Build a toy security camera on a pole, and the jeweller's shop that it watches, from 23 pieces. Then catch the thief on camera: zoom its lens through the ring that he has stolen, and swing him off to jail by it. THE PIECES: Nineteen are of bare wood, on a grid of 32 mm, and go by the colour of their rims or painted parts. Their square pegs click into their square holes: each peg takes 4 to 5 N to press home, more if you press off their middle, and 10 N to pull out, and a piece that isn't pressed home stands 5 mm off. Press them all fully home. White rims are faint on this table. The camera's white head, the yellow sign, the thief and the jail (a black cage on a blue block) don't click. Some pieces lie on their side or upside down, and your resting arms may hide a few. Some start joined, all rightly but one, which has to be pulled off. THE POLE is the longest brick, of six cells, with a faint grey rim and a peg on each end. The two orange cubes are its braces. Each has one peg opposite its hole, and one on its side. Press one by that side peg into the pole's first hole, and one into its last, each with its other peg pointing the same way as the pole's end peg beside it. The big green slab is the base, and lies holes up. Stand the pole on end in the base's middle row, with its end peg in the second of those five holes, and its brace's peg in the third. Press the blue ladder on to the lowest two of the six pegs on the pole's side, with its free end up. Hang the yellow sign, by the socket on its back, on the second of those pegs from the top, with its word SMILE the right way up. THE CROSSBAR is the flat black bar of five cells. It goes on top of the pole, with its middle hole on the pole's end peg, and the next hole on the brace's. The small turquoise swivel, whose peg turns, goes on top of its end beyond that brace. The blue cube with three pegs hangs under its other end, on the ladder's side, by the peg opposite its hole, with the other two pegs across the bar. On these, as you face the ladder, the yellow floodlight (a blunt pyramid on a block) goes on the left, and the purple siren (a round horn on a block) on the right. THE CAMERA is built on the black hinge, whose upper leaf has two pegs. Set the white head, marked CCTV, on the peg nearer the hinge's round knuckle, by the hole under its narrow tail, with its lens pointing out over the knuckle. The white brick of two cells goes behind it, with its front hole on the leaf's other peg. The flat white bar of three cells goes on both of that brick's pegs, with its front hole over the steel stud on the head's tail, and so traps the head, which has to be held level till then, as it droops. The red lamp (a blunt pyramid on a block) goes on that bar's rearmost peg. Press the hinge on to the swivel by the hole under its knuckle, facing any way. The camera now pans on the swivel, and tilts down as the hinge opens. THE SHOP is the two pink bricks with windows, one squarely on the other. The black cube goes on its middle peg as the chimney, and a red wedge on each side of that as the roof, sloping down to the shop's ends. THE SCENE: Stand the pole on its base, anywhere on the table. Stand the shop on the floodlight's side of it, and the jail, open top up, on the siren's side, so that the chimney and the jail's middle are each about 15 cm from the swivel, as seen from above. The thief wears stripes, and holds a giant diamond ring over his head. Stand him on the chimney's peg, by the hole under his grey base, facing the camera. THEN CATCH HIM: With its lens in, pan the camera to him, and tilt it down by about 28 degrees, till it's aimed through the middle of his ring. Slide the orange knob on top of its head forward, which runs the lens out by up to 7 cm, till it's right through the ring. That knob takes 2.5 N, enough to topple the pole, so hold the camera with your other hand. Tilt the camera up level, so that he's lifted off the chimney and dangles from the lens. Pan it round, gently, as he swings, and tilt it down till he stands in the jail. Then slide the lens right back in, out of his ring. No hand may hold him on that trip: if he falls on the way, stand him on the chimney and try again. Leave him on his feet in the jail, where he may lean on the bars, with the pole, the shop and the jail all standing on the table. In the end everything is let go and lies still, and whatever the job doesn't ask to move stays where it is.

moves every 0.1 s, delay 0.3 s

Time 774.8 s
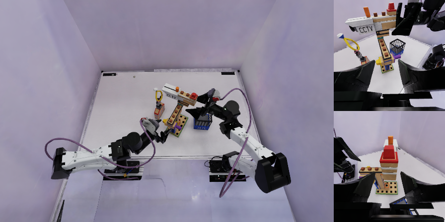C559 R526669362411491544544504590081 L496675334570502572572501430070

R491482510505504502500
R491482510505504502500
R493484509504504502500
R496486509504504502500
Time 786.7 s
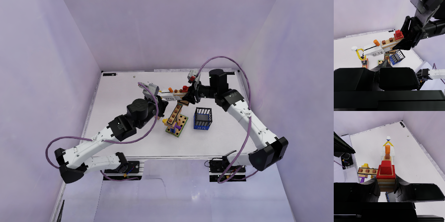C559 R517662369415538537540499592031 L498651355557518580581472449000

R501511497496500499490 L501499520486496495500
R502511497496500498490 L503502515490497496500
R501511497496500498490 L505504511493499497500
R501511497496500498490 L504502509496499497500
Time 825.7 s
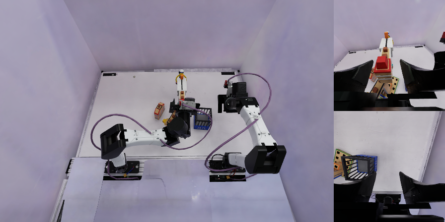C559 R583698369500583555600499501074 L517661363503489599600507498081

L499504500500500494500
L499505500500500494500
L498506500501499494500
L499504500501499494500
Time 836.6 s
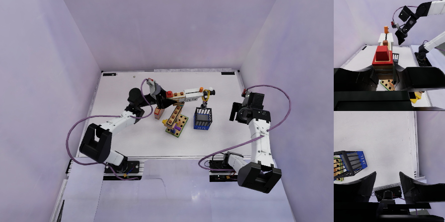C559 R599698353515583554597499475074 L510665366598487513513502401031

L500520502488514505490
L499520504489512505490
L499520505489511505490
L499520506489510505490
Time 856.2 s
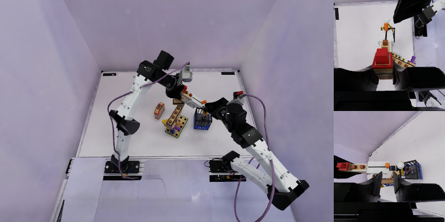C559 R552669360480530593573568494035 L516662368576565496496498400031

R499492506504500499500 L500508499499500503490
R499492506504500499500 L500507499499500503490
R498493506504499499500 L500507499499500503490
R499493506504500499500 L500508499499500503490
R499493506504500499500 L500507499499500503490
R499493506504500498500 L500508499499500503490
R499493505504500498500 L500508500499500503490
R499493505504500498500 L500508499499500503490
R499493506504500498500 L500507499499500503490
R500493506504500498500 L500507499499500503490
R500493506504500498500 L500507499499500503490
R499493506504500499500 L500507499499500503490
R499493505504500499500 L500508499499500503490
R499493505504500499500 L500507499499500503490
R499493505504500499500 L500507500499500503490
R499493506504500499500 L500507499499500503490
R499493506504500499500 L500507500499500503490
R499494505503500499500 L500507500500500503490
R499496504 L500507500500500503490
R499496504 L500507500500500503490
R499496504 L500507499499500503490
R497499511 L500507499499500503490
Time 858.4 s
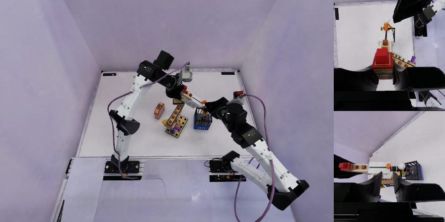C559 R552668360479529594573568495035 L516662368576565496496498400031

R494502517 L500507499499500503490
R494501517 L500507499499501503490
R494504519 L500507499499500503490
R494501517 L500507500500500503490
R495499516504500500500 L500507500
R495496515504500500500 L500508500499500503490
R496497514504500500500 L500508500499500503490
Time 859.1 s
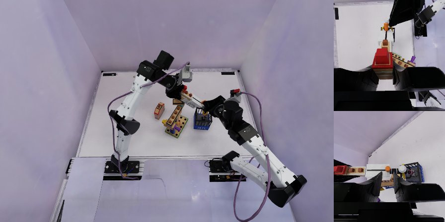C559 R550671364480531593574567494035 L516662368576565496496498400031

R496497514503500500500 L500507499499501503490
R497497512503500499500 L500507499499501503490
R497497511503500499500 L500507500500500503490
R497497511503500499500 L501507500
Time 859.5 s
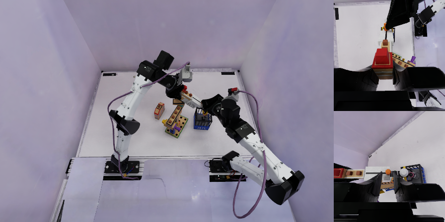C559 R549672367480530593574567494035 L516662368576565496496498400031

R498496509503500500500 L501507500
R499496508503500499500 L500507499499501503490
R500496506 L500508499499501503490
R500496505 L500507499499501503490
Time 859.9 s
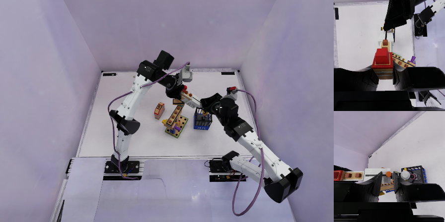C559 R548673369480530593573568494035 L516662368576565496496498400031

R500497505 L500508500
R501497505 L501507500
R501497505 L501507501
R501498504 L501507501
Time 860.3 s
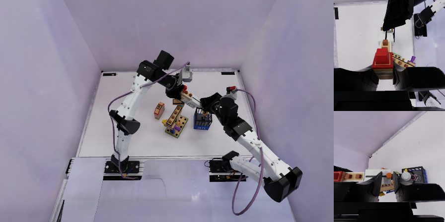C559 R547673370480529594573568495035 L516662368576565496496498400031

R500498504 L501507501
R500498504 L501507500
R500497504 L501507501
R500497504 L501507501
R500497504 L501507500
R500497504 L501507500
R500498504 L501507501
R500498504 L501507500
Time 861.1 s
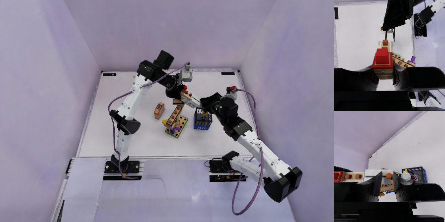C559 R547673370480529594573568495035 L516662368576565496496498400031

R500498503 L501507500
R500498503 L501507500
R500498503 L501507501
R500498503 L501507500
R500498503 L501507500
R500498503 L501507500
R500498503 L501507501
R500499502 L501507500
L501507500
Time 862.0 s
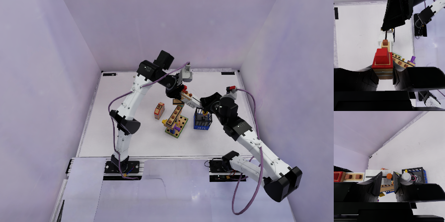C559 R547672370480528594574568496035 L516662368576565496496498400031

L501507501
L501507500
R498493500503499503479 L498516499498500506490
R495488499505498505479 L495526498495498509490
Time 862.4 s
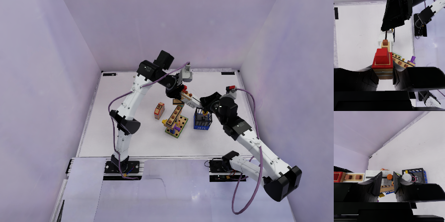C559 R547672371480528594574567496035 L516662368576565496496498400031

R489479499507497507485 L496528497494499510490
R481467498509495509500 L497530497494499511490
R479465498508495509500 L497530498493499511490
R476463498508495509500 L497530498493499511490
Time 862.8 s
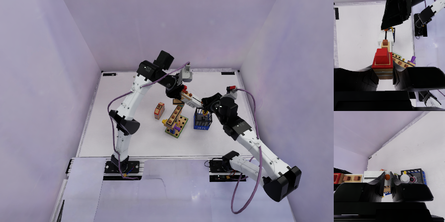C559 R548673372481527594574567495016 L516662368576565496496499400031

R474461498507495508500 L497530498493499511490
R473460498506496509500 L497530497493499511490
R473460498505496509500 L497530497493499511490
R475462498504497509500 L497530498493499511490
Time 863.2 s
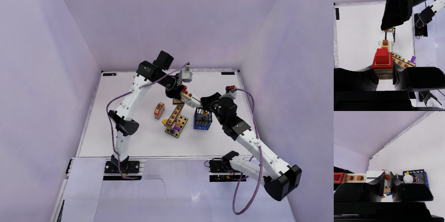C559 R546671372480525595574567497016 L516662368576565497496499400031

R477464497503498508500 L497530498493499511490
R479466497503498508500 L497530497493499511490
R483470497503498508500 L497530497493499511490
R486472497502499508500 L497530497493499511490
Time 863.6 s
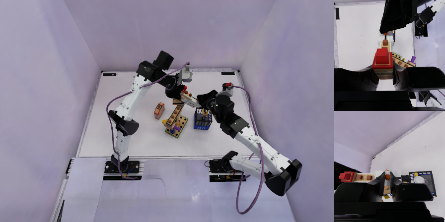C559 R540665372478523595574568500016 L516662368576565497497499400031

R486473496502499509500 L497530497493499511490
R485472497502499509500 L497530497493499511490
R485472497503498509500 L497530497493500511490
R485472497503498508500 L497530497493500511490
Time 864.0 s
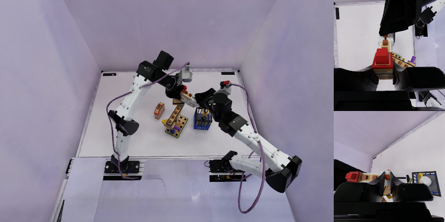C559 R537663372478523595574568501016 L516662368576565497497499400031

R487473497503498508500 L498530497493500511490
R487474497503499508500 L498530497493500511490
R490476497502499509500 L498530497493500511490
R491476497503499509500 L498530497493500510490
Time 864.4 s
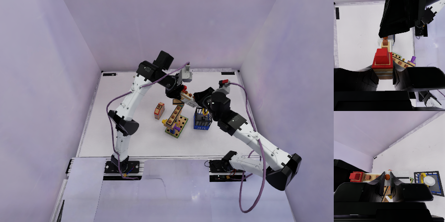C559 R535661372478523595574568501016 L516662368576565497497499400031

R491477497503498509500 L498530497493500510490
R490476497503498509500 L498530497493500510490
R490476497503498509500 L498530497493500511490
R490477497503498509500 L498530497493500511490
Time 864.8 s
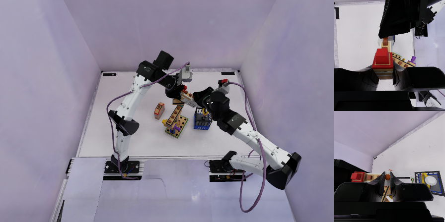C559 R535661372479523595574568500016 L516662368576565497497499400031

R490477497503498509500 L498530497493500510490
R490477497503498509500 L498530497493500510490
R490476497503498509500 L498530497493500510490
R490477497503498509500 L498530497493500510490
R491477497503498509500 L498530497493500510490
R491477497504498509500 L498530497493500510490
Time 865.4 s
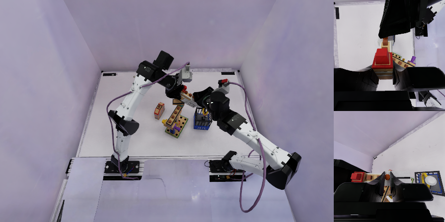C559 R535661372479524595574568500016 L516662368576565497497499400031

R491477497504497508500 L498530497493500511490
R491477497504497508500 L498530497493500511490
R491477497504497508500 L498530497493500510490
R491477497504497508500 L498530497493500510490
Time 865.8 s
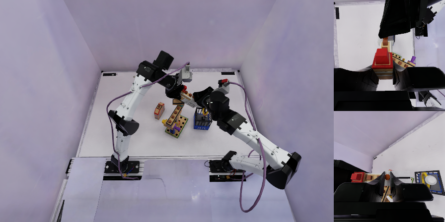C559 R535661372479524595574568499016 L516662368576565497497499400031

R491477497504497508500 L498530497493500510490
R491477497504497508500 L498530497493500510490
R491477497504497508500 L498530497493500511490
R491478497504498508500 L498530497493500511490
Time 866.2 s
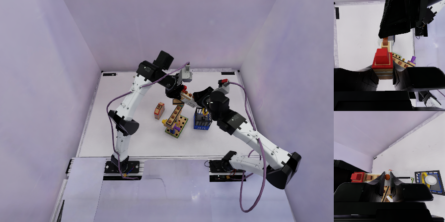C559 R535660372479524595574568499016 L516662368576565497497499400031

R491479498504498508500 L498530497493500510490
R492479498505498508500 L498530498493500510490
R492479498505497508500 L498530498493500510490
R492479498505497508500 L498530498493500510490
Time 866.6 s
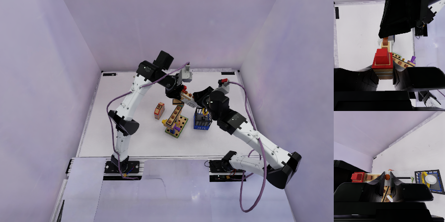C559 R535660372479525595574568498016 L516662368576565497497499400031

R494485499504498506514 L496525498494499509490
R497491499502499504514 L494520499494498508490
R500497500501499501511 L494520499494498508490
R505507500499501497500 L494520499494498508490
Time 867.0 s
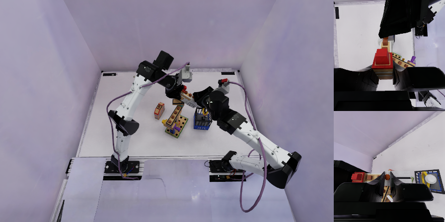C559 R535660372480525595573568498017 L516662368576565497497499400031

R509503494499500497500 L494520499494498508490
R512499487499500497500 L494520499494498508490
R518493477499500497500 L494520499494498508490
R522489470499501497500 L494520499494498508490
R521490473499501496500 L494520499494498508490
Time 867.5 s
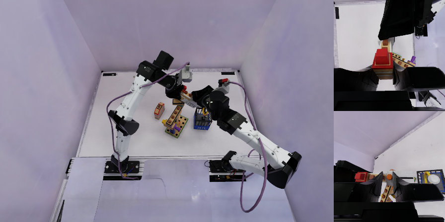C559 R534659372478524595572570499030 L516662368576565497497499400031

R520493476499502496500 L494520499495498508490
R520502481497503494500 L494520499495498508490
R521519485493504490500 L494520499494498508490
R522526489492505487500 L494520499494498508490
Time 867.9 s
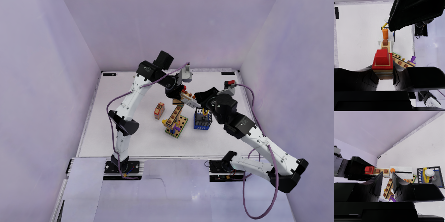C559 R536653365475521595569572502030 L516662368576565497497499400031

R522526491492506487500 L494520499494498508490
R521525492493506487500 L494520499494498508490
R521523493493506488500 L494520499494498508490
R521523493494507488500 L494520499494498508490
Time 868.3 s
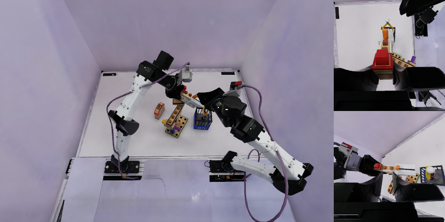C559 R538645359471516594565575507030 L516662368576565497497499400031

R521523494494507488500 L494520499494498508490
R520524495494507488500 L494520499494498508490
R520525498494507488500 L494520499494498508490
R519526500494507488500 L494520499494498508490
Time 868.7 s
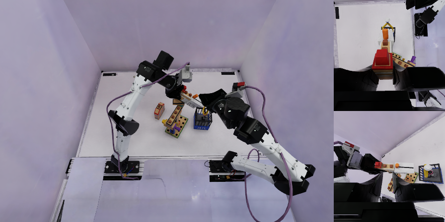C559 R539644356471517594566575507030 L516662368576565497497499400031

R517527501494506488500 L494520499494498508490
R516527501494506488500 L494520499494498508490
R516526501494506488500 L494520499494498508490
R516526502494506489500 L494520499494498508490
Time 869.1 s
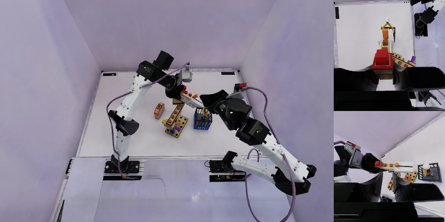C559 R540644355471517594566575506030 L516662368576565497497499400031

R516526502494506489500 L494520499494498508490
R515526502495506489500 L494520499494498508490
R515526502495506489500 L494520499494498508490
R515526502495506488500 L494520499494498508490
